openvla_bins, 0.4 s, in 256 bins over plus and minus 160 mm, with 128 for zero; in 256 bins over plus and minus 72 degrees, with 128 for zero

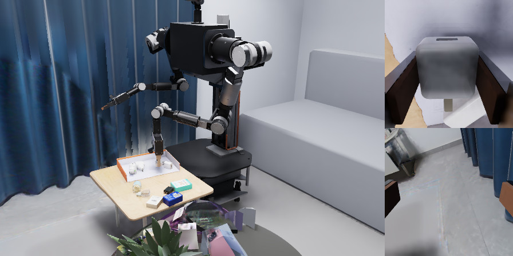R -570 -129 2249, -78 52 -36, -42 -1 91, 74. L -189 195 1941, 0 94 35, -21 -34 92, 35. Base. Camera 898, 0 -94 -34

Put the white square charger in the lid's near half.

128 128 128 128 128 128 255 127 132 130 127 127 128 104 128 128 128
